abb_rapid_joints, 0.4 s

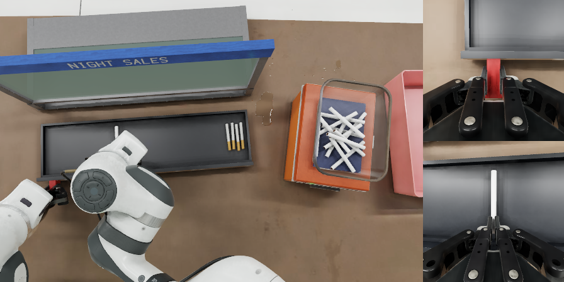R joints 50 51 1 -63 -9 131 55, 531 246 41, 25 16 -95, 8 -99 -15, 7. L joints 0 -14 -6 -163 2 169 -10, 448 401 44, 34 3 -94, 8 -100 0, 18. Camera 446 18 877, 15 -2 -99, 0 -100 2
T_ROB_R: MoveAbsJ [50.2,51.4,1.4,-63.2,-9.2,131.2,54.5], vmax, fine, tool0;
T_ROB_R: g_MoveTo 6.6;
T_ROB_L: MoveAbsJ [0.0,-14.3,-5.9,-162.6,2.3,168.9,-10.0], vmax, fine, tool0;
T_ROB_L: g_MoveTo 17.5;

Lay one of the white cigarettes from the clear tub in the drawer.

T_ROB_R: MoveAbsJ [51.2,51.3,0.1,-63.7,-9.2,131.7,55.1], vmax, fine, tool0;
T_ROB_R: g_MoveTo 0.0;
T_ROB_L: g_MoveTo 0.0;
